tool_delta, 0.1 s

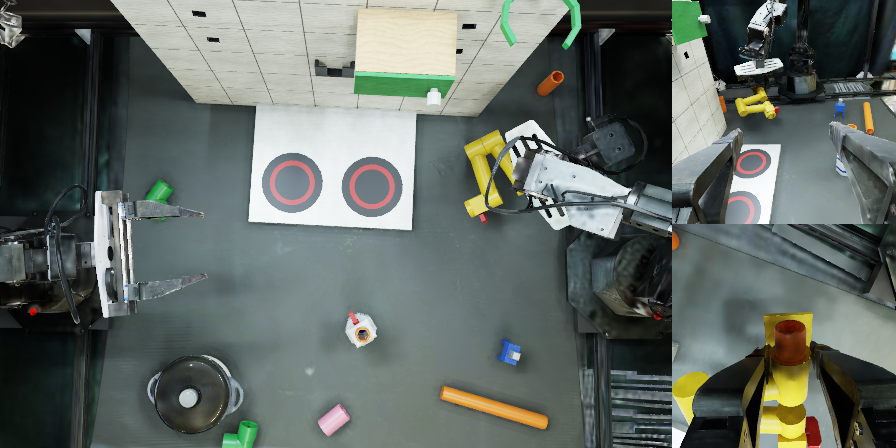R 304 849 150, 33 93 16, 42 1 -91, 28. L -178 682 36, 100 -1 8, 8 3 -100, 68. Camera 949, -1 100 9, 100 1 0

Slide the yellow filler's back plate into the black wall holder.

R479476465515515490472 L500500500500500500500
